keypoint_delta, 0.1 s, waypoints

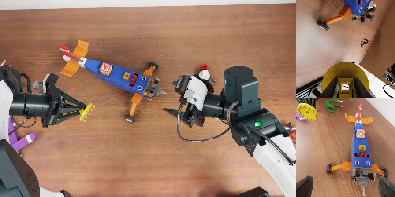R 58 660 255, -82 44 36, 35 -11 93, 72. L -193 714 245, 82 56 12, 47 -77 43, 17. Camera 904, -1 93 36, 100 1 0

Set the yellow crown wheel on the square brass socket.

R501501503498500495502501503 L496504505490521478502495502
